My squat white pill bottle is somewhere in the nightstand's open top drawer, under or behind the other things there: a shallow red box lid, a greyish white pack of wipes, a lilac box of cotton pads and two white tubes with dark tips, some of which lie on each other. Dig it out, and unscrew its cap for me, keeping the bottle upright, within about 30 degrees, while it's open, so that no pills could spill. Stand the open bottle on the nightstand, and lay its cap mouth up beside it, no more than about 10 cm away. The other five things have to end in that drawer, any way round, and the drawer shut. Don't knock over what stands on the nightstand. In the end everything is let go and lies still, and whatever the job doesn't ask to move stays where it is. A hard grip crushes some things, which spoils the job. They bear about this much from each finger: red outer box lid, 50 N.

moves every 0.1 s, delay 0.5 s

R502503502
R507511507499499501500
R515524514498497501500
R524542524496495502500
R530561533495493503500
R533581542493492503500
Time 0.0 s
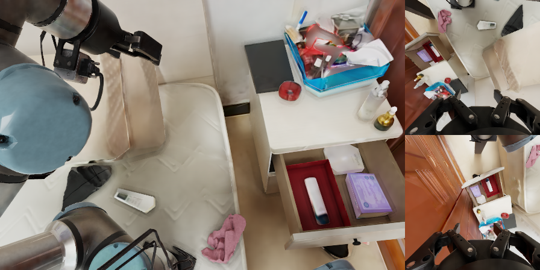C558 R602587296517588544406500535087 L456585352516588544407499535087

R530601549492490503500
R524620554491489503500
R515597542493491503500
R505609542492490503500
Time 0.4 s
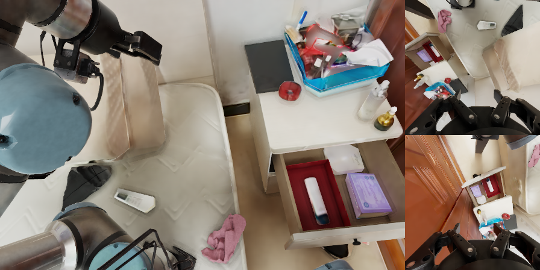C558 R606594300514589543405500533087 L456585352516588544407499535087

R494621540491489503500
R492598531492491502500
R481614529491489502500
R469624524490488502500
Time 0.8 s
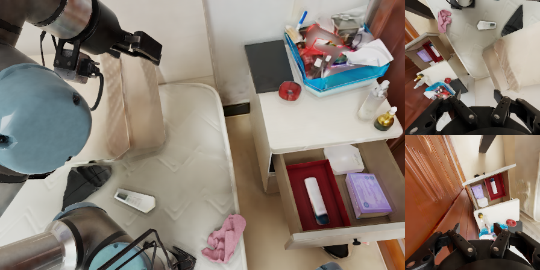C558 R614620313508593537403499524087 L456585352516588544407499535087

R472601517492491502500
R462611512491490501500
R452616505491489501500
R460592502493491501500
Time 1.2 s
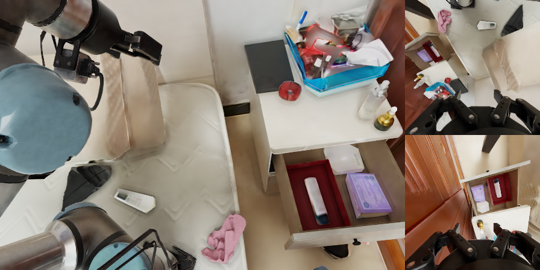C558 R613646322503595531401498516087 L456585352516588544407499535087

R451597495492490501500
R446596487492490501500
R441597480491489500500
R440592475491489500500
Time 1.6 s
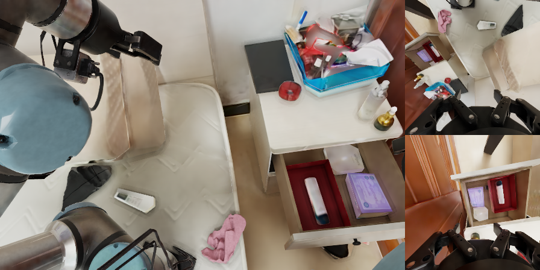C558 R604673326499597524400498507087 L456585352516588544407499535087

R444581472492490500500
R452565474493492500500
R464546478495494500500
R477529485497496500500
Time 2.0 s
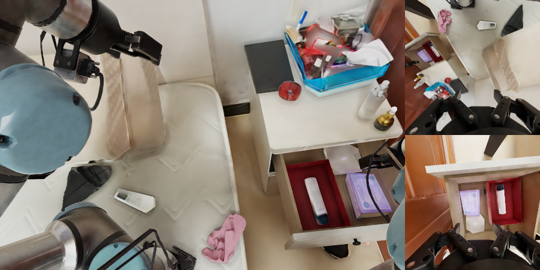C558 R594694324497598518400497500087 L456585352516588544407499535087

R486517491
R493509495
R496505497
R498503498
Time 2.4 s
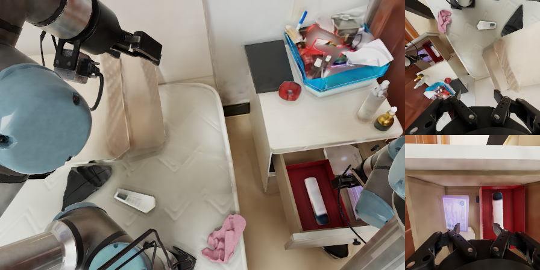C558 R581712318496599512400497492087 L456585352516588544407499535087

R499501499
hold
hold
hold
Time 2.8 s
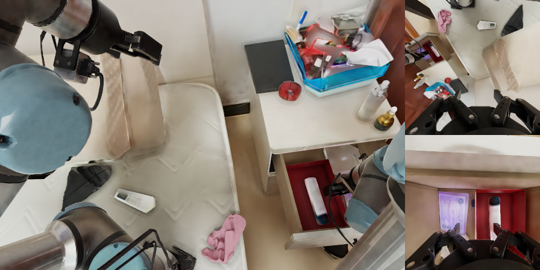C558 R578716316496599510401497490087 L456585352516588544407499535087

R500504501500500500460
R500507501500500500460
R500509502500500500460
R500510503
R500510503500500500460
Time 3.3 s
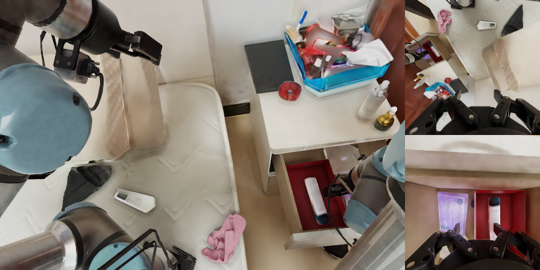C558 R578716316496599510401497490087 L456585352516588544407499535087

R500509503500500500460
R500508503500500500471
R501507503500500500472
R501507503500500500478
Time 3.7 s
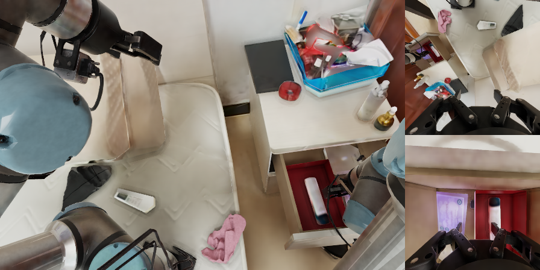C558 R577718316496599510401497490056 L456585352516588544407499535087

R501506503500500500490
R501506502
R500505502
R500505502
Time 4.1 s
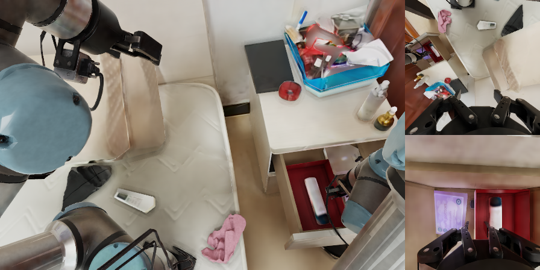C558 R577721317495599510401496490025 L456585352516588544407499535087

R500504502
R501504502
R501504502
R501504502
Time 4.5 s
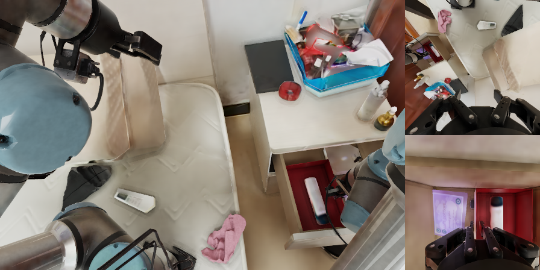C558 R577722317495599510401496490020 L456585352516588544407499535087

R501504502
R501503502501500501500
R501503502
R500503502
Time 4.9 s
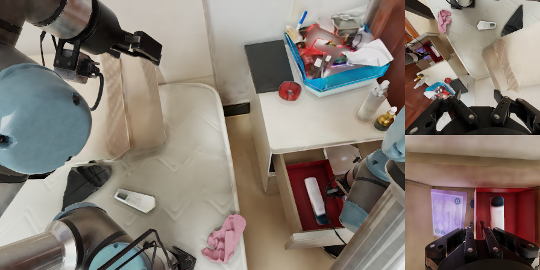C558 R577723317495599510401496489020 L456585352516588544407499535087

R501503502
R501503502
R501502502
R501501502
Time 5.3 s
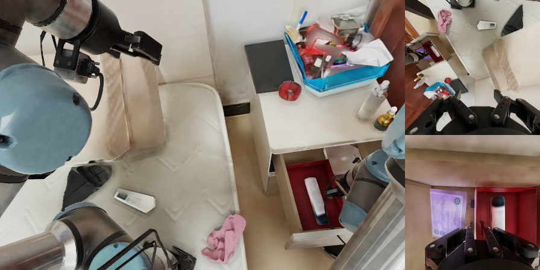C558 R577724317495599510401496489020 L456585352516588544407499535087

R501501502
R501500502
hold
R501500501500501500480
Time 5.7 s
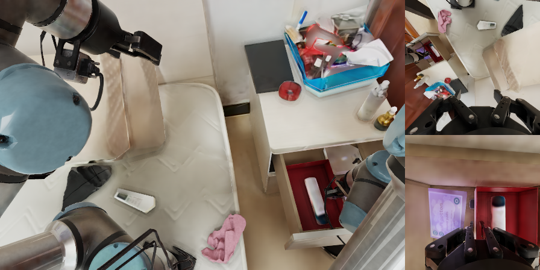C558 R577725317494599510401496489020 L456585352516588544407499535087

R501500500500501500480
R500500500500501500480
hold
R500500500500500500489
hold
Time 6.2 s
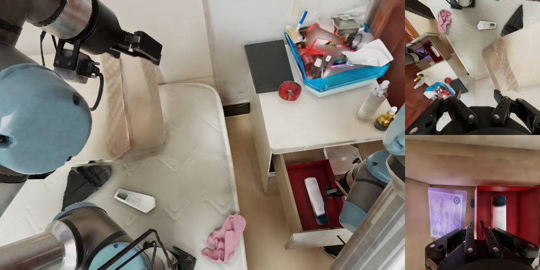C558 R577725318494599510401496489020 L456585352516588544407499535087

hold
hold
hold
hold
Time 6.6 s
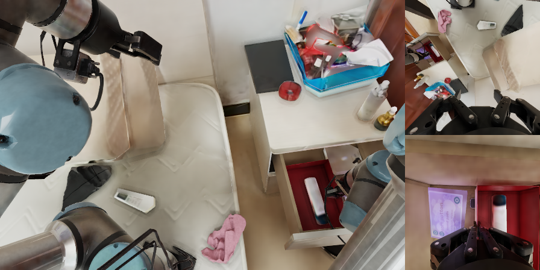C558 R577725318494599510401496490003 L456585352516588544407499535087

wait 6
R501493500498500499497
R502486501497501499497
R503475503495502497497
R505466506494502496497
R505460506492503496497
R506456507492503495497
R505465505494502496497
R503475504496501497497
R502485503498501498497
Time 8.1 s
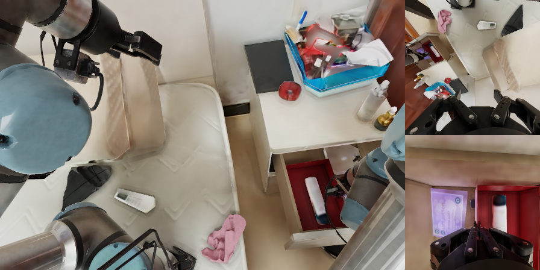C558 R578722318496600507400496491003 L456585352516588544407499535087

R501491502
R501495502
R501497501
R501498501
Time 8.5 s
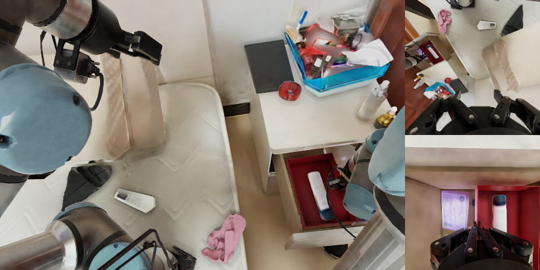C558 R579713319499600501400499493003 L456585352516588544407499535087

hold
hold
hold
hold
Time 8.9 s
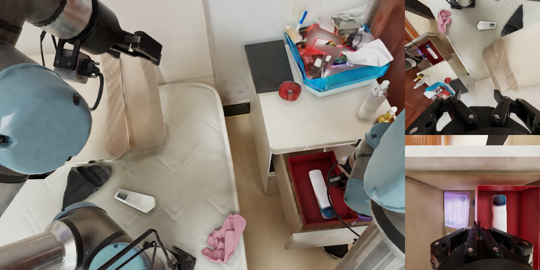C558 R579711319500600500400500493003 L456585352516588544407499535087

hold
R503501500500504500497
R507501501500509500497
R513501501500517500497
R518501502500523501497
R516501501499521501497
R516501501499524501497
R516501501499526501497
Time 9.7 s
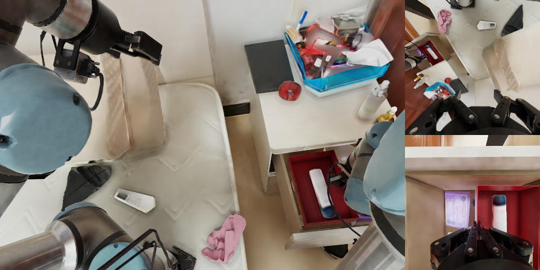C558 R579710320500600500400500495003 L456585352516588544407499535087

R515501501499529500497
R513501501500532500497
R509501501500534500497
R506501501500535500497
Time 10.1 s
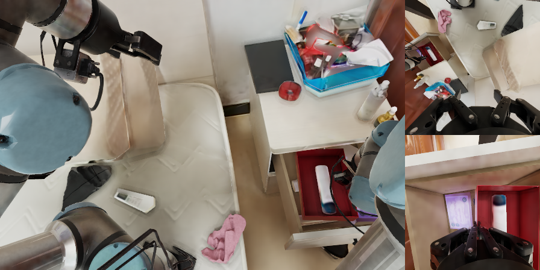C558 R584710320500600500401500515003 L456585352516588544407499535087

R501501500500535500497
R497501500500535500497
R493501500500535500497
R490501499499535500497
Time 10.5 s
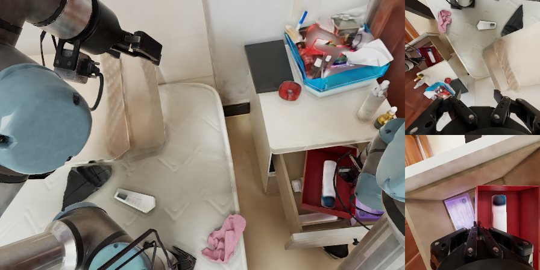C558 R587710321500600500407500536003 L456585352516588544407499535087

R487502498499535501497
R485501498499535501497
R483501498500535501497
R482501498500535500497
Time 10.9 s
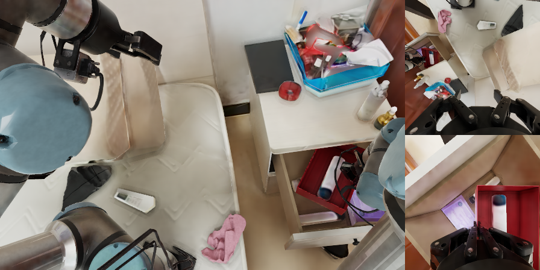C558 R587710321500600501421500562003 L456585352516588544407499535087

R482500498500535500497
R483500498500535500497
R484500498500535500497
R484500498500535500497
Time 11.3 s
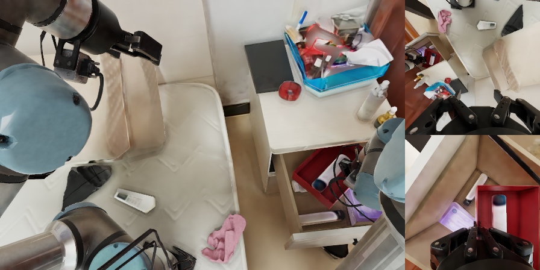C558 R584711321500600500443500582003 L456585352516588544407499535087

R484500498500535500497
R484500498500535500497
R484500498500535500497
R484500498500535500497
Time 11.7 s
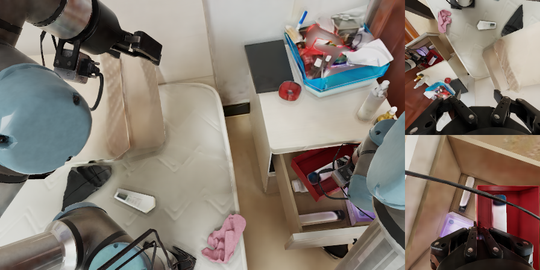C558 R580711321500600500469500595003 L456585352516588544407499535087

R484500498500535500497
R483500498500535500497
R483500498500535500497
R483500497500535500497
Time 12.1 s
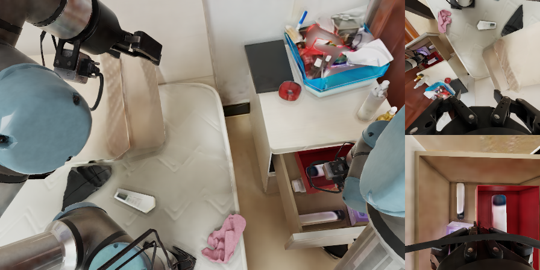C558 R576711320500600500498500600003 L456585352516588544407499535087

R484500497500535500497
R485500497500535500497
R487500497500535500497
R489500497500535500497
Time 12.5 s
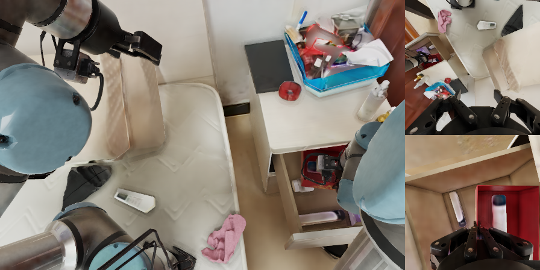C558 R573711320500600500527500596003 L456585352516588544407499535087

R492500498500535500497
R495500498500535501497
R500501498500535501497
R504501499500535501497
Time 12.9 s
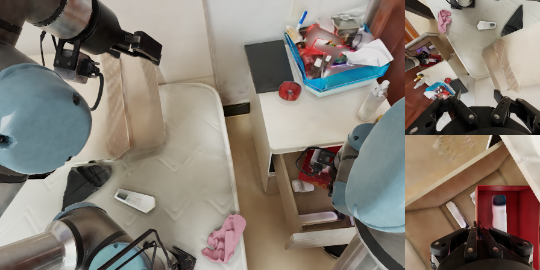C558 R569711320500600500554499584003 L456585352516588544407499535087

R509502499500534500497
R512503499499531500497
R513503499499527500497
R513504499499523500497
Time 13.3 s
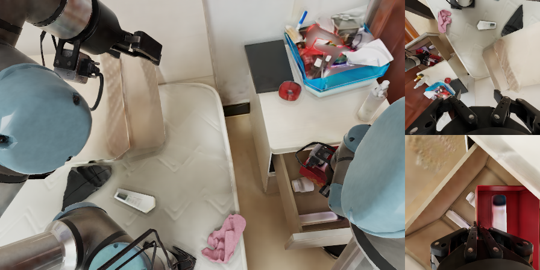C558 R567711319500600500576499565003 L456585352516588544407499535087

R513504499499519500497
R513504499500517500497
R512504500500515500497
R511503500500513500497
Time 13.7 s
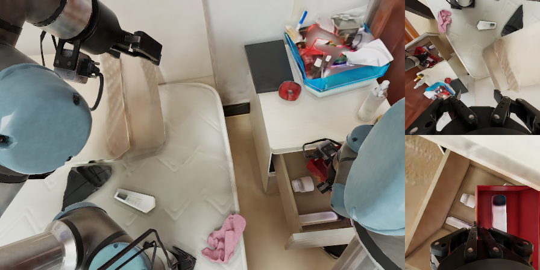C558 R570711319500600500592500540003 L456585352516588544407499535087

R509503500500511500497
R508503500500509500497
R507503500500508500497
R507503500500507500497
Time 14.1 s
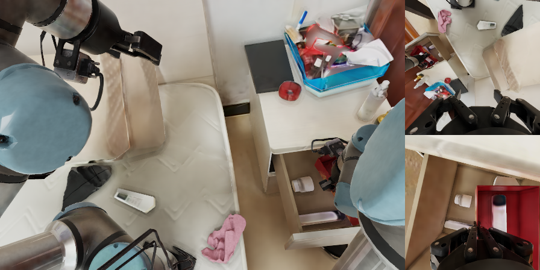C558 R573711319500600500597500526003 L456585352516588544407499535087

R506504499499507500497
R506504499499506500497
R505503499499506500497
R505503499499505501497
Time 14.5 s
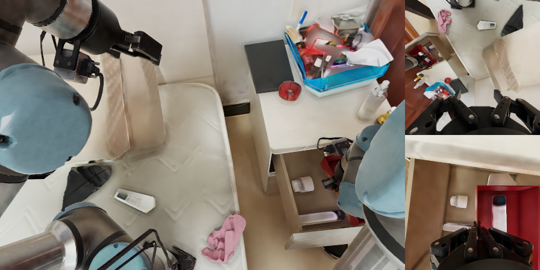C558 R575712319500600500598499518003 L456585352516588544407499535087

R504503499500504501497
R503503499500503501497
R502504499500503500497
R502504499
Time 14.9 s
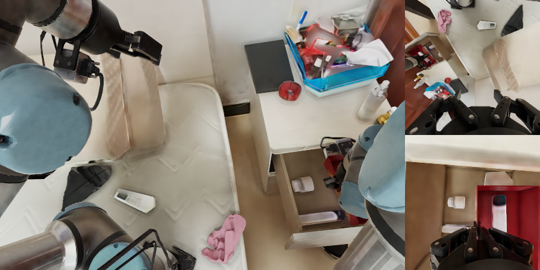C558 R576712320501600500599499513003 L456585352516588544407499535087

R502505499499503500497
R502505498
R502505498
R502504499
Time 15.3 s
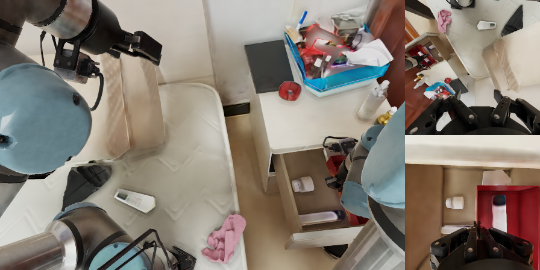C558 R577713320500600500600500510003 L456585352516588544407499535087

R501505499
R501505499
R500505499
R500504499
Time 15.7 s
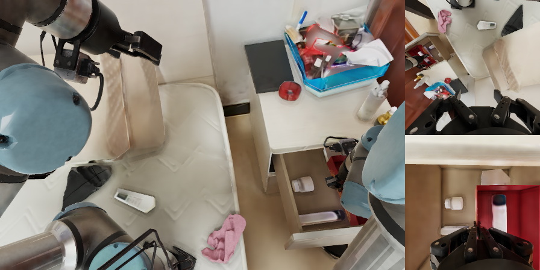C558 R577714320500600500600500508003 L456585352516588544407499535087

R500503499
R500502499
hold
hold
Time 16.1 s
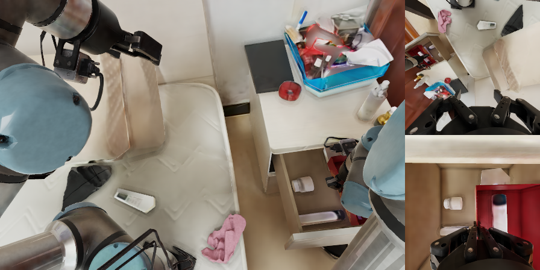C558 R578714320500600500600500507003 L456585352516588544407499535087

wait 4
R500499500500501500540
R500499500500501500540
R500498500500500500540
R500497500501500500540
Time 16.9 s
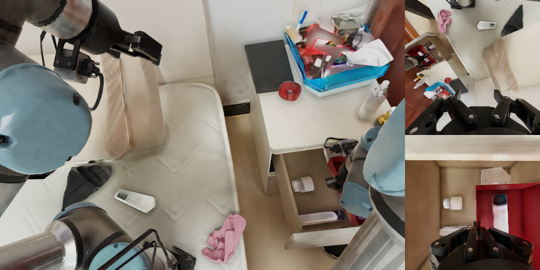C558 R578715319500600500600500507003 L456585352516588544407499535087

R500489501501502500540
R499480501502503500540
R496474501503510500527
R493469502504517499525
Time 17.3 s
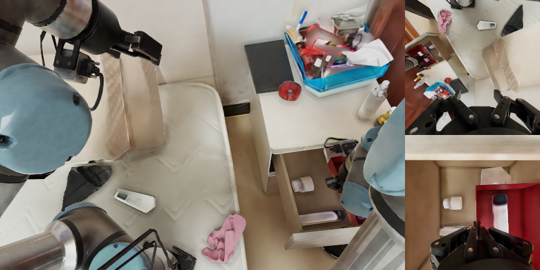C558 R578715319500600499600500507012 L456585352516588544407499535087

R490475503505523499520
R487483505505528499508
R486490506506530499500
R485495507506532499500
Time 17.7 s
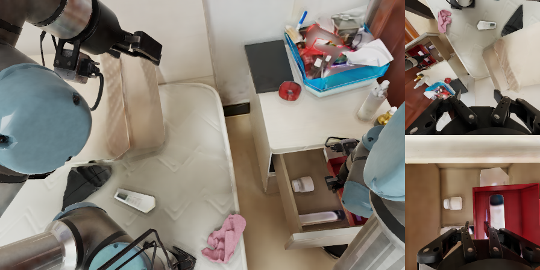C558 R578712319500600500600500505048 L456585352516588544407499535087

R485497507506532499500
R485498507506532499500
R485499506506532498500
R485500506507532498500
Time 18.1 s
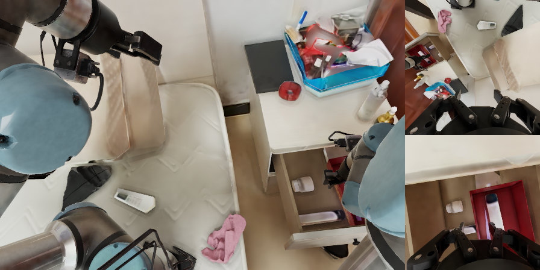C558 R576707320501600504599499484068 L456585352516588544407499535087

R485501506507533498500
R485502506507533499500
R484506507506533499500
R483509507506532499500
